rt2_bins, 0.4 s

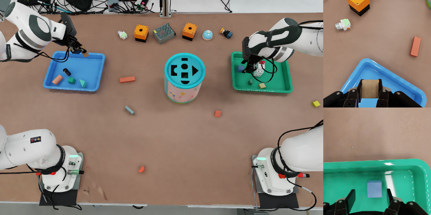R 533 -448 46, 2 21 -98, 100 -10 0, 61. L 559 450 182, 19 -38 -91, -89 -46 1, 30. Camera -98 3 1024, 36 2 -93, 1 -100 -2

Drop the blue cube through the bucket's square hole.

0 128 129 125 128 128 128 79 115 86 142 129 129 114 254
